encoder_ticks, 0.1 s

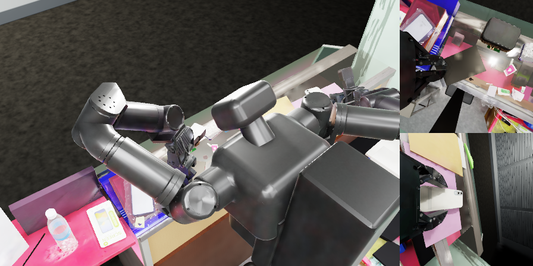R joints 87 -37 -62 -113 -73 11 9, 208 -666 43, 73 -24 -64, -31 -95 1, 74. L joints 54 157 53 -130 138 47 32, 244 77 43, 0 0 -100, -94 -35 0, 13. Camera -377 522 1153, 52 -43 -74, -64 -77 0
3035,1623,1346,757,1220,2173,2153,74,2663,3830,2651,567,3621,2581,2411,13

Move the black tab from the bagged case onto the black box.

3017,1616,1379,777,1236,2154,2153,62,2672,3831,2645,568,3613,2576,2413,0
